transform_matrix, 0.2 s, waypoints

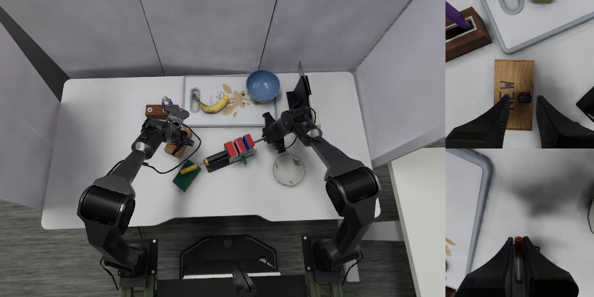R 388 -140 68, 11 20 -97, -92 -35 -18, 8. L 390 172 89, 25 -12 -96, -43 -90 0, 29. Camera 59 30 998, 30 -1 -95, -2 -100 0
right matrix: 0.381 -0.918 0.114 0.388 -0.914 -0.355 0.197 -0.140 -0.140 -0.179 -0.974 0.068; gripper: 0.008
left matrix: 0.869 -0.428 0.248 0.390 -0.411 -0.904 -0.119 0.172 0.275 0.002 -0.961 0.089; gripper: 0.029

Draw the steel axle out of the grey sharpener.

right matrix: 0.381 -0.918 0.115 0.388 -0.914 -0.354 0.197 -0.140 -0.140 -0.180 -0.974 0.068; gripper: 0.000
left matrix: 0.863 -0.439 0.251 0.388 -0.422 -0.899 -0.118 0.171 0.278 -0.004 -0.961 0.088; gripper: 0.028
